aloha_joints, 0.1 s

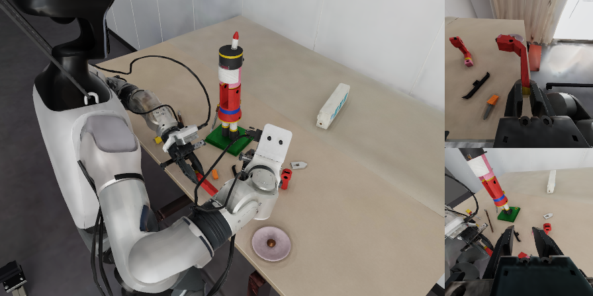R joints 15 -71 -27 -20 73 33 37, 264 -191 147, 58 69 -42, 67 -71 -24, 32. L joints -41 36 -61 -32 -41 38 -8, 172 -95 46, 7 -89 -45, -100 -9 2, 11. Camera -66 -547 624, 40 61 -69, 83 -56 0
[-0.707, 0.627, -1.063, -0.553, -0.719, 0.667, -0.140, 0.13, 0.264, -1.233, -0.472, -0.342, 1.268, 0.578, 0.652, 0.40]

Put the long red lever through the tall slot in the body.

[-0.537, 0.885, -0.927, -0.790, -0.814, 0.508, -0.208, 0.00, 0.264, -1.233, -0.472, -0.342, 1.268, 0.578, 0.652, 0.41]
